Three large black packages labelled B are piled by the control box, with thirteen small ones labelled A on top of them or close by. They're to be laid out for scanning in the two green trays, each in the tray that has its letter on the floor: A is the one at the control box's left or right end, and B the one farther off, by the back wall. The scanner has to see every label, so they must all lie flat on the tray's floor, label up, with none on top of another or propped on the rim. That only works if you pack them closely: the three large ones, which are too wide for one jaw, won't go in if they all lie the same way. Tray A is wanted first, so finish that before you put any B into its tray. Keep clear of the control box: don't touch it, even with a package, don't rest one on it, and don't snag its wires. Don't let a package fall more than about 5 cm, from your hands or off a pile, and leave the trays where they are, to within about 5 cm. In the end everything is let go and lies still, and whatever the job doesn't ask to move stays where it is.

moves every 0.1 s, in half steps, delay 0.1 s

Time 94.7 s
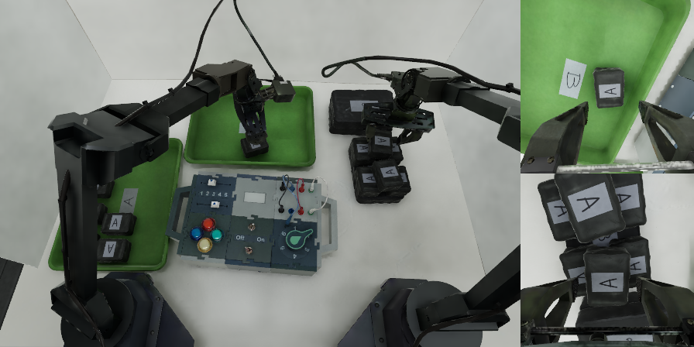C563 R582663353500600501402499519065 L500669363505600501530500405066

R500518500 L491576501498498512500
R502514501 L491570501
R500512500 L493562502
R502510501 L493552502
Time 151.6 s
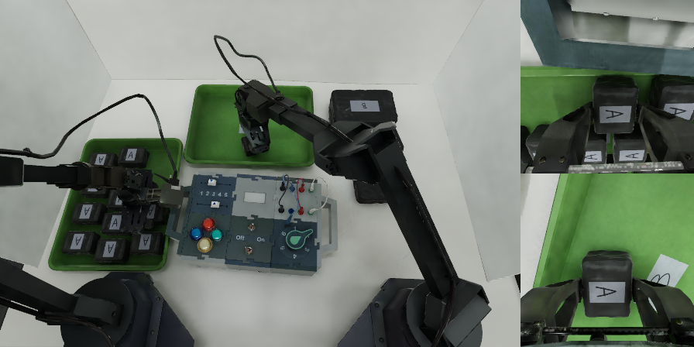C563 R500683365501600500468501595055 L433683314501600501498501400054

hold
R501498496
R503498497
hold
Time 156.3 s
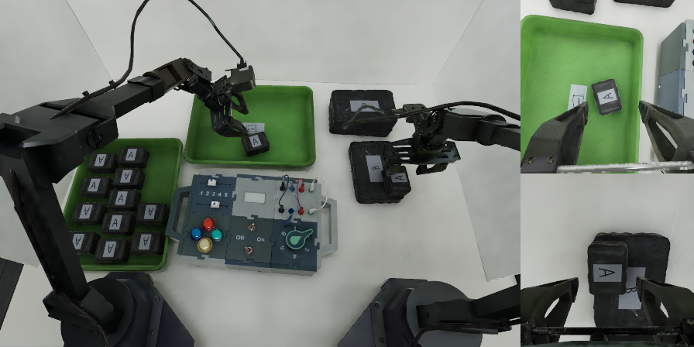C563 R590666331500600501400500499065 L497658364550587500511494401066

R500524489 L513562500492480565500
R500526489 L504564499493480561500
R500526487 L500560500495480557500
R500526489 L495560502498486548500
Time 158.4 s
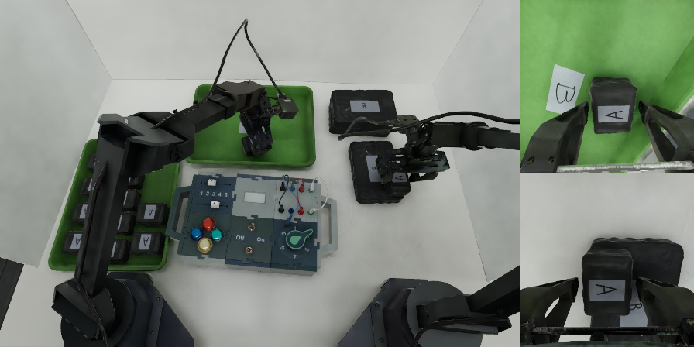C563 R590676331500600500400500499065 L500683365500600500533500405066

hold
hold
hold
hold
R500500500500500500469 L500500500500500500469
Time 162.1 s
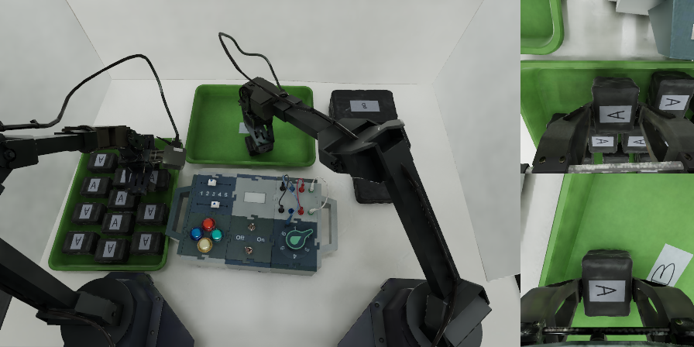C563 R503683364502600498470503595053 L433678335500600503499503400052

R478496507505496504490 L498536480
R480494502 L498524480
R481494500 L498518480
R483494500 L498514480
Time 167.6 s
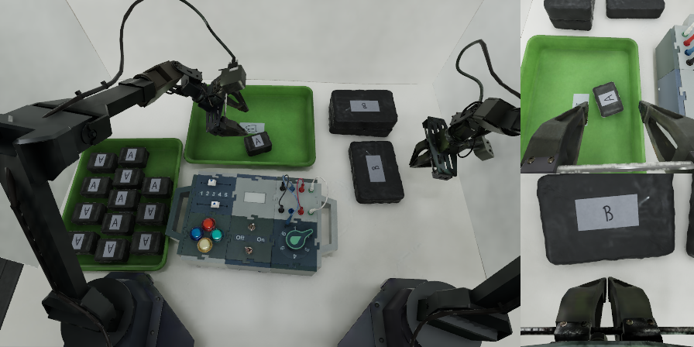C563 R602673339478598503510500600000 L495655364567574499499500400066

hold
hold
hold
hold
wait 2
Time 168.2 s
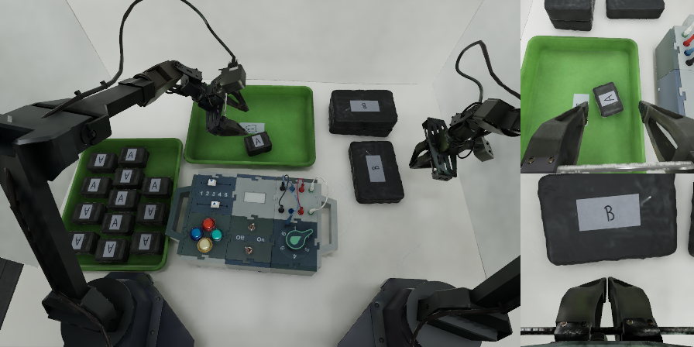C563 R602673339478598502510500599000 L495655364567574499499500400066

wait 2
L505510498498496512500
L507518498494492523500
L515534499492488542500
L525542500491484556500
L527552501491482562500
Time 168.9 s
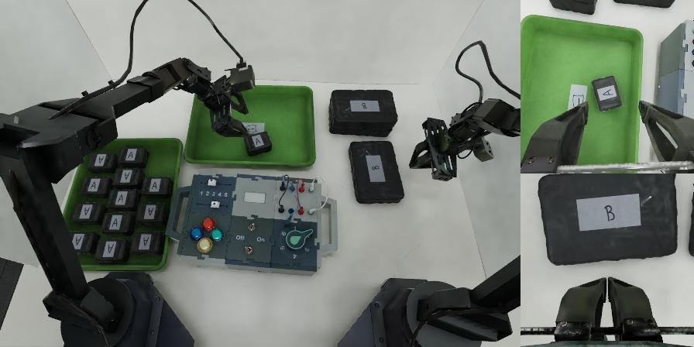C563 R602673339478598502510500599000 L496657364554584500509495401066

L525560500493482563500
L515562501495482562500
L508558503497482558500
L503558503498488548500
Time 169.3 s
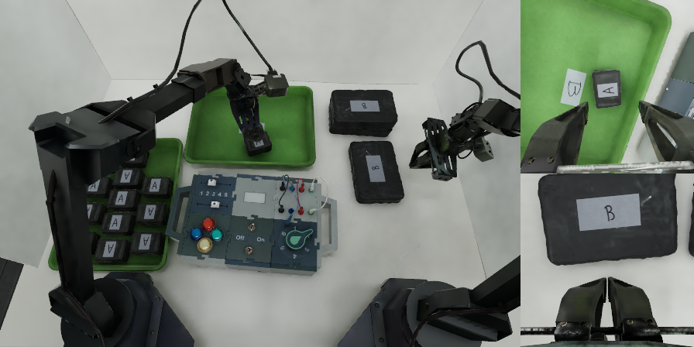C563 R602673339478598502510500599000 L501665364516599501528496404066

L499560504499492538500
L497566503500496523500
L497570503500500511500
L497566503
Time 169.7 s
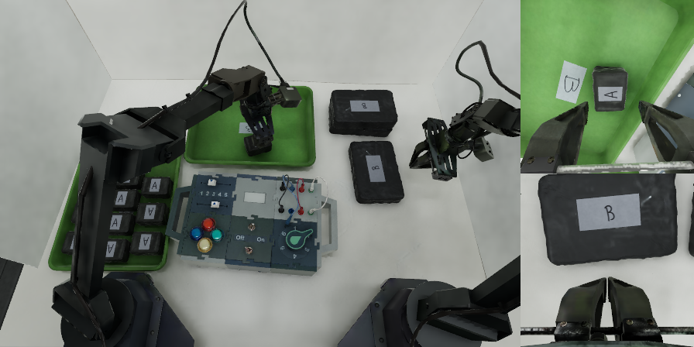C563 R602673339478598502510500599000 L501674364501600501532500405066

L497560503
L497548503
L497544501
L497530501
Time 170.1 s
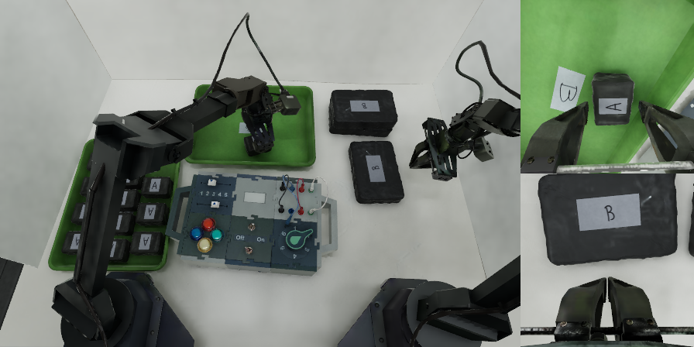C563 R602673339478598502510500599000 L502680365501600501532501405066

L497522503
L497518501
L497516503
L497518501
L497518501
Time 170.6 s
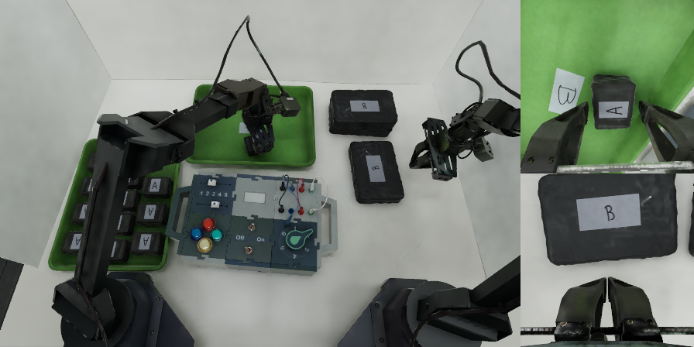C563 R602673339478598502510500599000 L502681365501600501532500405066

L497512501
L497506501
L500502500
hold
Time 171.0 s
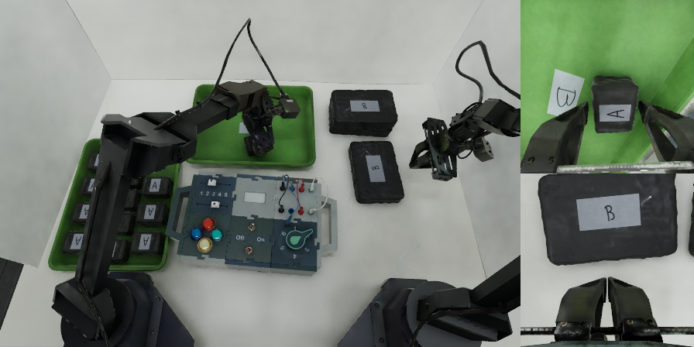C563 R602673339478598502510500599000 L501683365500600501531501405066

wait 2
L500502500500500500469
L500500500500500500469
L500500500500500500481
L500500500500500500484
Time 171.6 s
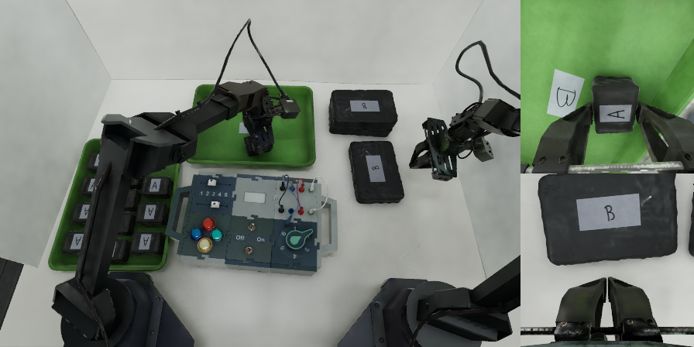C563 R602673339478598502510500599000 L501683365500600501531501405052

L500500500500500500484
L500500500500500500484
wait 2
L500482500
L498464499
L476438496
L455414495503502499490
L407416488503510497490
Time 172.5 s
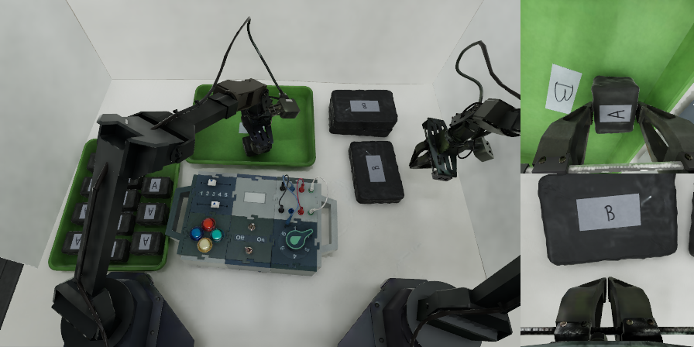C563 R602673339478598502510500599000 L500679363499600499531500405052

L364430482503516499490
L340446478503518499490
L336456472501520498490
L347462470501522498490
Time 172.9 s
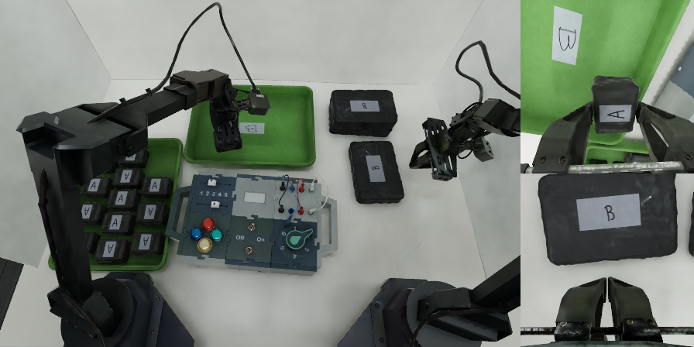C563 R602673339478598502510500599000 L478670360499600500519500402052

L354466468501522498490
L366474470501520498490
L375480471501516498490
L387498471501512498490
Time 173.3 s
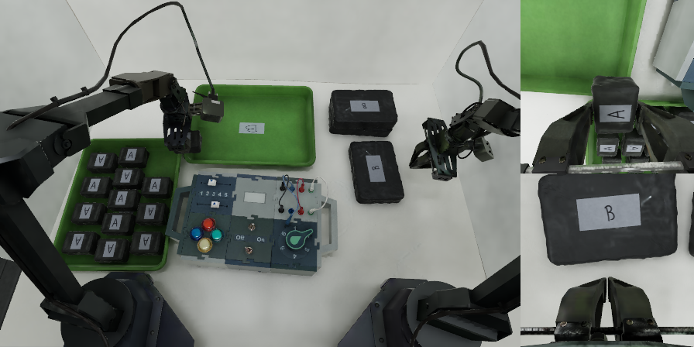C563 R602673339478598502510500599000 L450665356500600500502500400052

L399512473501508498490
L425536478
L447552481
L472564484
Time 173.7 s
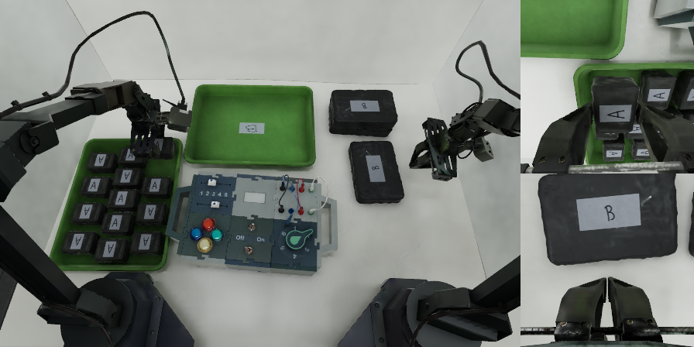C563 R602673339478598502510500599000 L435668353500600502499502400052

L488572485
L495564485
L497556484
L497544484
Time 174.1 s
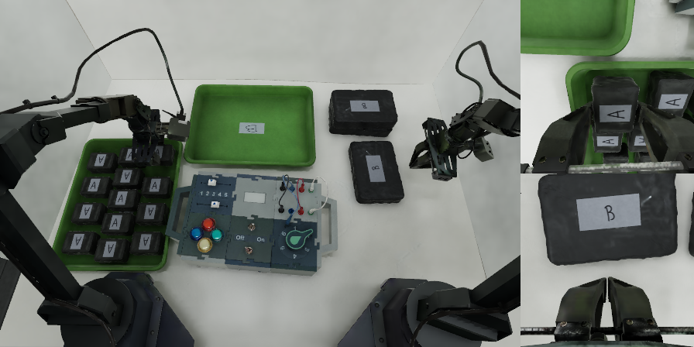C563 R602673339478598502510500599000 L434677353500600503498503400052

L497536484
L497526484
L497518484
L497514484
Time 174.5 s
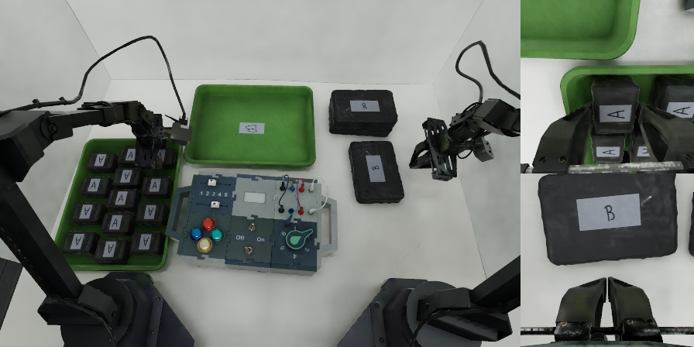C563 R602673339478598502510500599000 L434681354500600503498503400052

L495512483
L497510484
L497510484
L496508488
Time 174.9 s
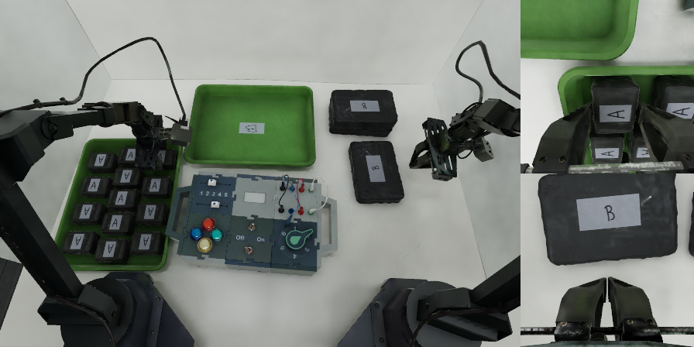C563 R602673339478598502510500599000 L434682353500600502498502400052

L496506492
L498502495
hold
hold
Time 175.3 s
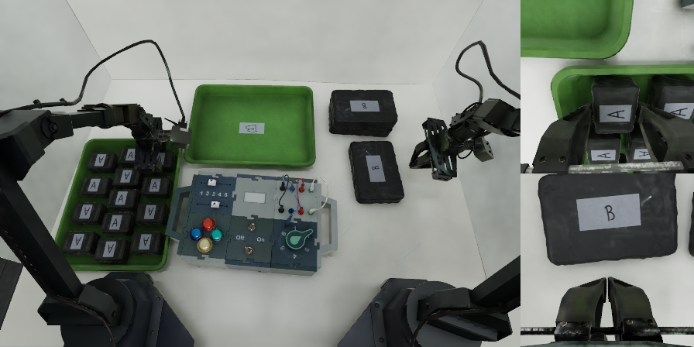C563 R602673339478598502510500599000 L434683352500600501499501400052

hold
hold
L500500500500500500514
L500500500500500500506
hold
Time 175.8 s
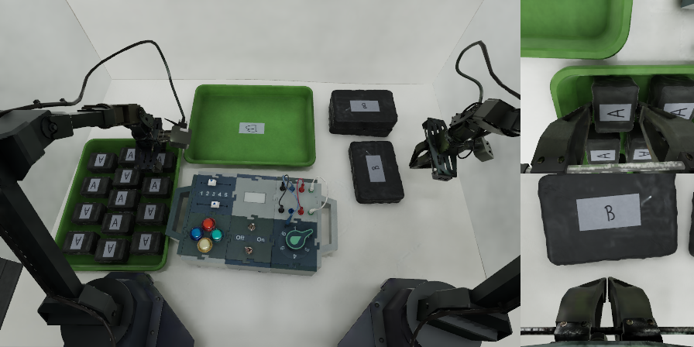C563 R602673339478598502510500599000 L434683352500600501499501400060

hold
hold
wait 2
L500478500
L502456501
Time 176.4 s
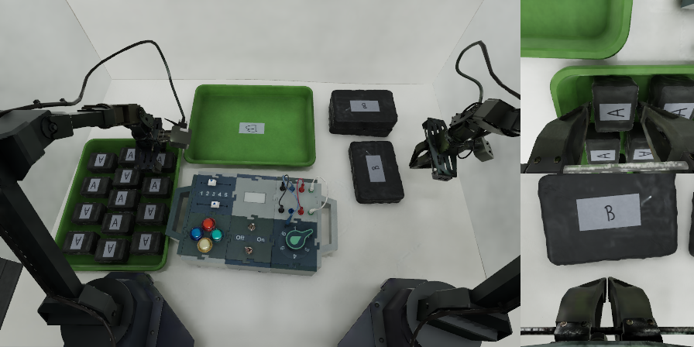C563 R602673339478598502510500599000 L434683351500600500499500400058

L525436509502494501500
L547424518504490499500
L595436531503464497460
L634450541505442493460
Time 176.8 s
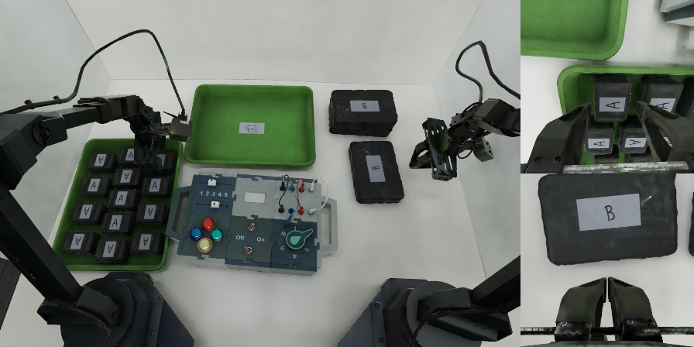C563 R602673339478598502510500599000 L437675351501600498507498400051

L656470540501422490460
L659486535498412489475
L651494530493404489490
L644494525493404489500
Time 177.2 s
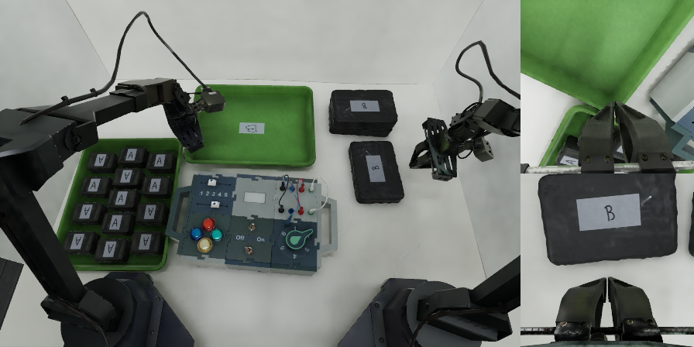C563 R602673339478598502510500599000 L465670357507600499562494422000

L637494520491404490500
L633494519491404490500
L630494516489404490500
L629494513487406489500
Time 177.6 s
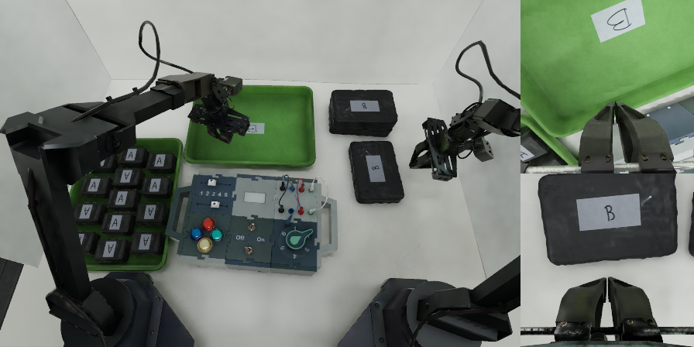C563 R602673339478598502510500599000 L487671360514599498596486476000

L630492510485406488500
L632490510482406490500
L635490503480406491500
L637488497478406490500
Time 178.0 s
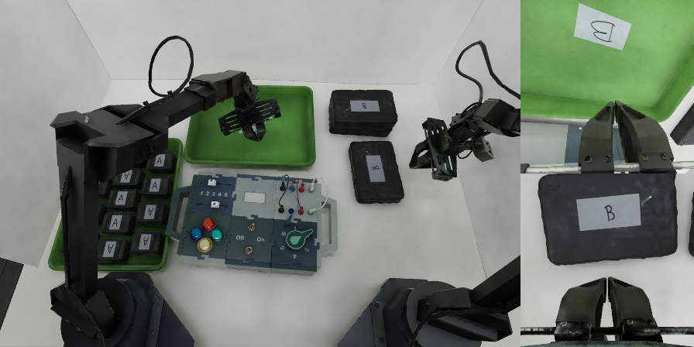C563 R602673339478598502510500599000 L505671362520598497593482533000

L642488488478406490500
L646488483476408490500
L652488471476412490500
L654488461475416491500
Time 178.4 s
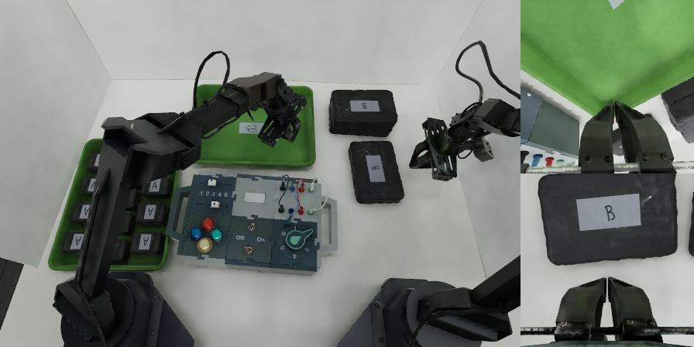C563 R602673339478598502510500599000 L531671359529596496547490587000

L642486452479432493500
L628486450484448492500
L607484455492470493500
L588486461498486495500
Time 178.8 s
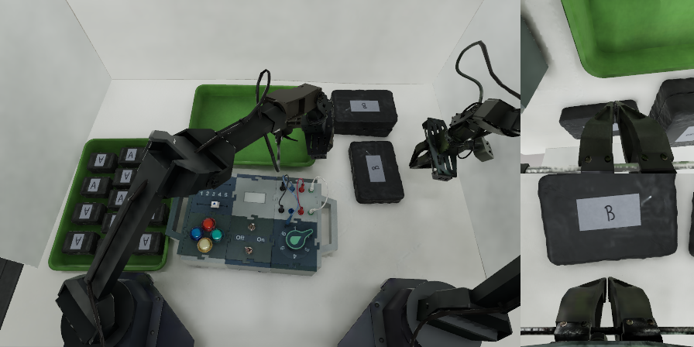C563 R602673339478598502510500599000 L552672351534594495512501599000

L562492473
L543502481
L526498492
L517490500
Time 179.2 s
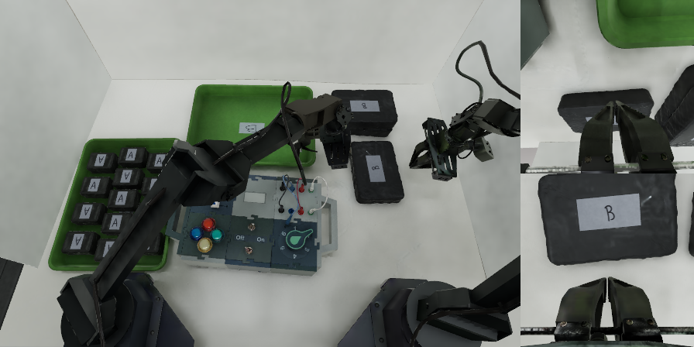C563 R602673339478598502510500599000 L559674347534594494510502599000

L514484503
L513482500
L513482500
L511484500
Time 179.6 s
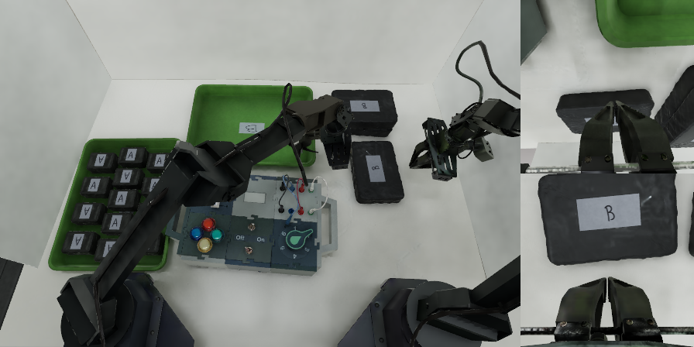C563 R602673339478598502510500599000 L559674347534594495510502599000

L509486499
L507490498
L504492499
L502494501
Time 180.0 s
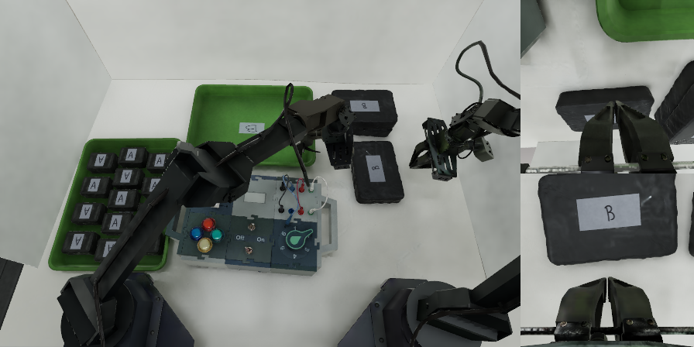C563 R602673339478598502510500599000 L560673347535594496510501599000

L502494501
L499494502
L499496502
L502494501
L500496500
L499496502
L502494501
L500496500
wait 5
